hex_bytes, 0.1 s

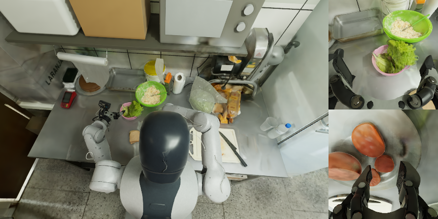R 44 1139 521, 0 100 0, 6 0 100, 48. L -319 912 563, 33 26 91, 94 2 -35, 121. Camera 1167, 1 86 51, 100 -1 0

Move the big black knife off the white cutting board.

7FA7EF7C680080080099C800800800800800800000
